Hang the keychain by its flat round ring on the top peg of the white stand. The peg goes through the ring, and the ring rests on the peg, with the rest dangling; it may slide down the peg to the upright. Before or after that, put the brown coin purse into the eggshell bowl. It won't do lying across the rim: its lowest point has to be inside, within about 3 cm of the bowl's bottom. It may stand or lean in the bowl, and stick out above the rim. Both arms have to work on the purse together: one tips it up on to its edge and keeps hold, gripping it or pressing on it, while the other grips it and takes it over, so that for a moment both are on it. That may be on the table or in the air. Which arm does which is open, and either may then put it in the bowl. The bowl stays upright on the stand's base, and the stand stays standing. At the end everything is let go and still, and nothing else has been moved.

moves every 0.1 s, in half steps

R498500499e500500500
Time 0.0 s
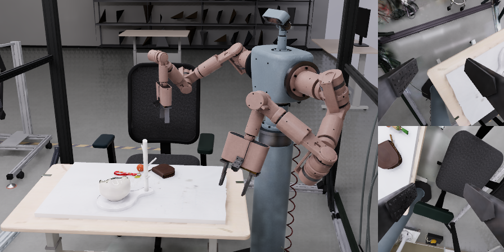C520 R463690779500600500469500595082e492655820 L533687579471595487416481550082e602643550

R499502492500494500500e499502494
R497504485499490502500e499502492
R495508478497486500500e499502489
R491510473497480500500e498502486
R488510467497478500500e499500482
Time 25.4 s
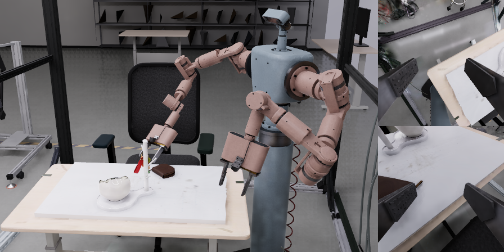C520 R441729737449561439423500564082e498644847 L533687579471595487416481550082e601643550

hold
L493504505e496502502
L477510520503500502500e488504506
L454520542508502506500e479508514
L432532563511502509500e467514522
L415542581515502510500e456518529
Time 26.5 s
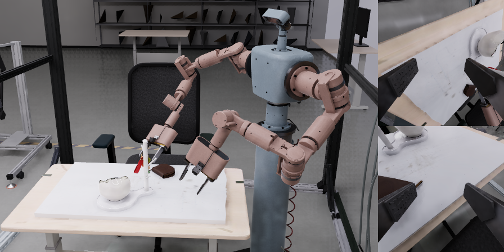C520 R441729737449561439423500564082e498644848 L493706623452587511424453545082e581650567

L411556667520510516500e440522575
L423552674519512518500e444522580
L437546675519512518500e450520583
L453538675519514518500e455518582
L467530668518516516500e462514580
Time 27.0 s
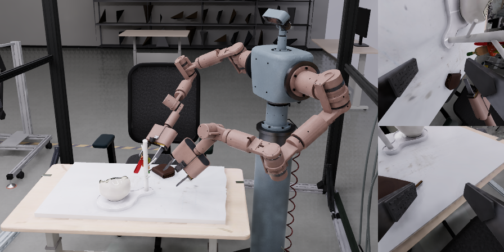C520 R441728737449561439423500564082e498644848 L475718667441575532438433541082e568656587

L480524657516516515500e467512576
L488514644514516514500e474510571
L499508627514516511500e480508561
L503504602511512509500e486506550
L506504573508510506500e490504538
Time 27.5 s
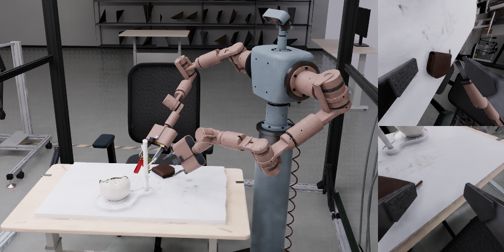C520 R441728737449561439423500564082e498644848 L473721700439563548451422539082e562658602

L504502544505506504500e494502521
L502500517e498500509
L500500503
hold
hold
hold
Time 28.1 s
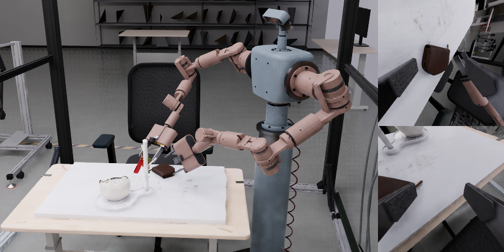C520 R441728737449561439423500564082e498644847 L473721703439562549452421539082e562658605

R502508497 L499512502500500500460
R503516492 L498524503500500500460
R505514494 L499520504500500500485
R505512494 L499518504
R505514494 L496522505
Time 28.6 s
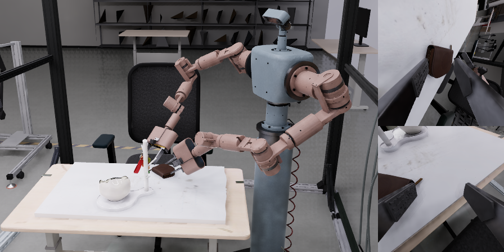C520 R441732736449562440423500564082e498646847 L472726704439562549452421539044e562659607

R504514495 L498520503
R502512494 L498518503
R502512494 L498520503
R505512494500498500500 L499518504
R504510495 L499514504
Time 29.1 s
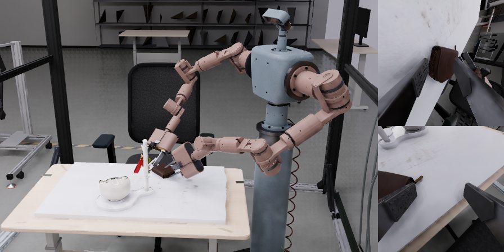C520 R442734735450561439423500564082e499649845 L472731704439562549452421539043e562661609

R502504497 L495506506
R502502497 L493502509
R502502497 L493500509
R504500495 L493500509
R502500497 L494500508
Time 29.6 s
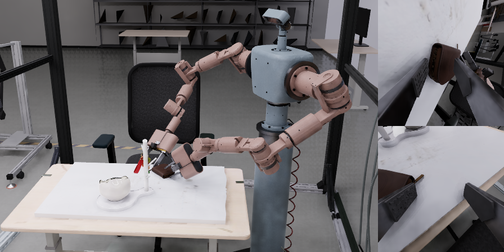C520 R442735735450562439423500564082e499649845 L471733707439562549451422539043e561660612

R502500497 L494500508
L495500506
L496500505
R501500498 L495500503
R502502497 L496500505
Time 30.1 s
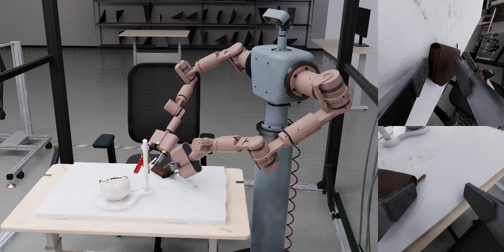C520 R443735734450561439423500564082e499650844 L470733708439562549451422539043e560660614

L496500505
L496500505
L496500505
R501500498 L498500503
L498500503
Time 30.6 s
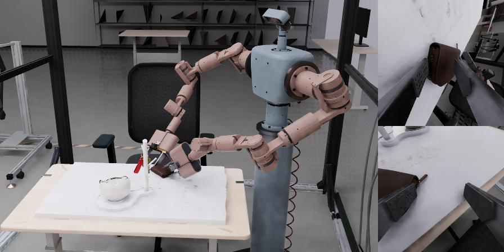C520 R443736734449562440423500564082e499650844 L469733709439562549451422539043e560659616

R501500498 L496500505
R504500498 L496500505
L496500505
L496498505
R500500500 L500500500
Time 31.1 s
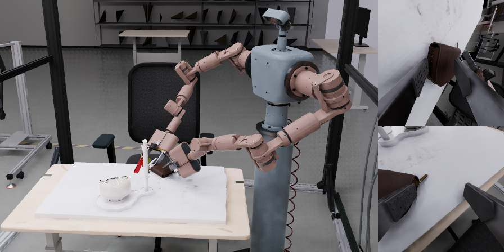C520 R443735734449562440423499564082e499650844 L469733710440562550451422539043e560659616

R500500500 L500500500
L502498494
L508498493
L505498484
L504498488
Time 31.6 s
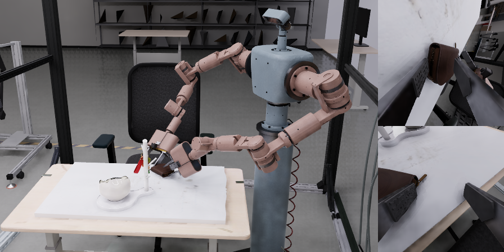C520 R443735734449561440423500564082e499650844 L469731709439562550453421539043e560659614

L501500496
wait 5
L498500503
L496500505
L496498505
hold
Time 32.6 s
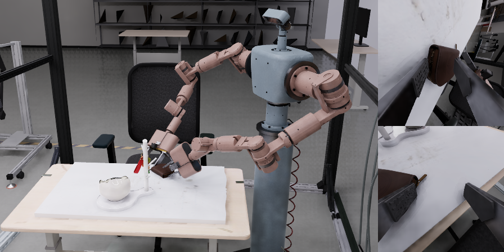C520 R443735734449561440423500564082e499650844 L469732708439562549452422539043e560660614

L498500503
L498500503
L498500503
L498500506
L498500503
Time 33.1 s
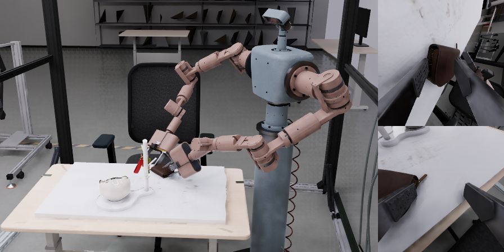C520 R443735734449562440423500564082e499650844 L469733709439562549451422539043e560659615

hold
hold
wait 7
L495490506502500504500
L491478511505500507500
L494464508508500512500
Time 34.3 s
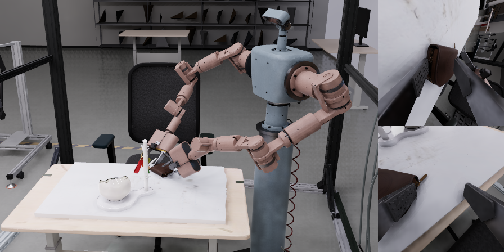C520 R442736735449562440424499565082e499650844 L468730710437559550454420538043e561661615

L496452505512500514500
R504500495 L495452506513500516500
R504498495 L493452509513500516500
R507498495 L489456514513500516500
R506498492 L485460516513500516500
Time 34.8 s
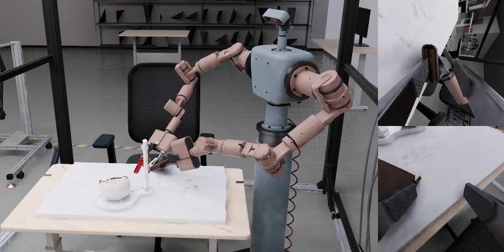C520 R441736736448562441425499566081e499650845 L466718713430543557467410528043e567668612

R506498492 L491480511509500507500
R507498491 L500500500500500500500
R507496491 L500500500500500500500
R509496492 L507492498
R509498492 L514492488
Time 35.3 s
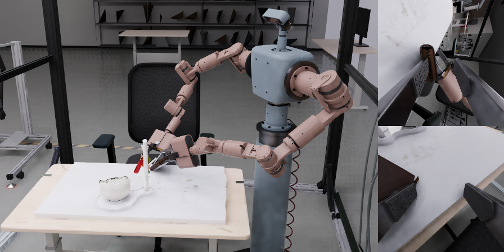C520 R442736735448562441424498565081e499650845 L465713714429539558470408525043e568669612

R507498491 L510496490
R504498495 L504500495
hold
L498502499
L497502500
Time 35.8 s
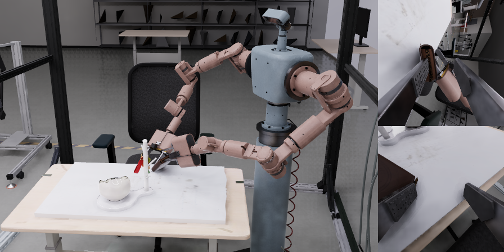C520 R443736734449562440423499564081e499650844 L466713713429539558470408525043e569670611

L496502502
L494502501
L494504501e508510509
L496504502e511514512
L498504503
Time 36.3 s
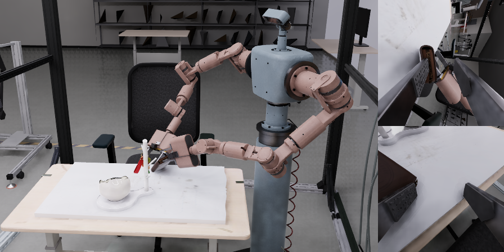C520 R443736735449562440424499565081e499650845 L464713713428539558470408525043e570671613

L497504500
L497504500
hold
hold
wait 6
L495494503
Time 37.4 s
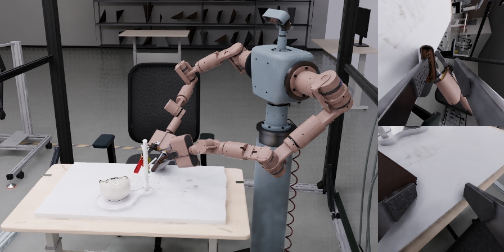C520 R443736735449562440424499565081e499650845 L464713713428538558470408524042e569670613

L490484510502500501500
L489480514
L493488509
L488492511
L483490515500500503500e494496521
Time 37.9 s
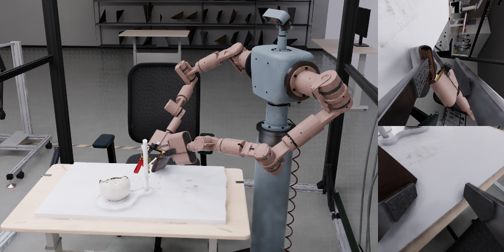C520 R443736735449562440423499564081e499650845 L461709716428537559471407524042e567668616

L484488518e494496523
L490494513
L487496513
L484494518502500501500
L482494519
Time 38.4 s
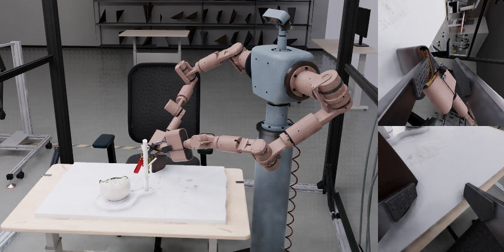C520 R443736734449562440423499564081e500651845 L457707720428536559473407523042e564666621

R504494508499502504500 L491498511
R510486516498502509500 L498498503
R514488521498502509500
R513488523499502507500
R511492522499502507500
